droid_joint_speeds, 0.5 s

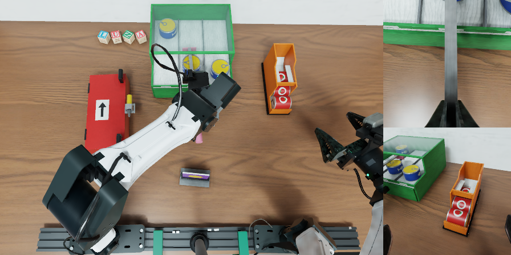R joints -48 60 36 -23 -69 -44, 268 -317 236, 86 42 -28, 44 -90 1, 94. L joints -44 106 79 -40 -24 -42, 362 13 129, 52 6 -85, 9 -100 -1, 10. Camera 72 39 785, 32 -2 -95, 0 -100 3

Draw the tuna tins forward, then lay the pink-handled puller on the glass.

[0.00, 0.00, 0.00, 0.00, 0.00, 0.00, 0.00, 0.00, -0.01, -0.01, 0.01, 0.00, 0.00, 1.00]
